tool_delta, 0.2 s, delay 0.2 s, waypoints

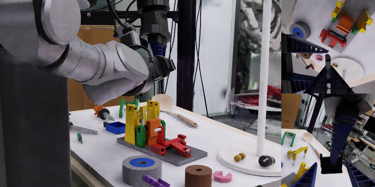R 48 165 1057, 30 5 95, 87 -43 -25, 55. L 50 157 1070, 5 95 -32, 39 28 88, 8. Camera 385, 0 21 98, 100 0 0

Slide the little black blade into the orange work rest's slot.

R500500504501501499501 L500500500500500500492
